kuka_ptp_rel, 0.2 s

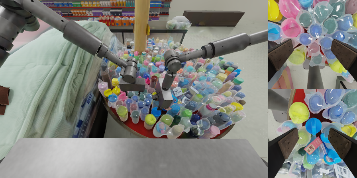R joints 2 58 3 -108 93 68 -2, 398 -161 238, 1 1 -100, 100 1 1, 60. L joints -30 82 19 -93 -107 51 -95, 487 6 233, 18 -1 -98, -4 -100 0, 78. Torso joints 255. Base. Head 0 49. Camera 83 -1 751, 66 0 -75, 0 -100 0

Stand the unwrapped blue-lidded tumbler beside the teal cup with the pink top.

R: PTP_REL {A1 -0.19, A2 -0.47, A3 0.03, A4 0.72, A5 1.32, A6 0.51, A7 -4.56}
R: GRIP(58.9)
L: GRIP(77.9)
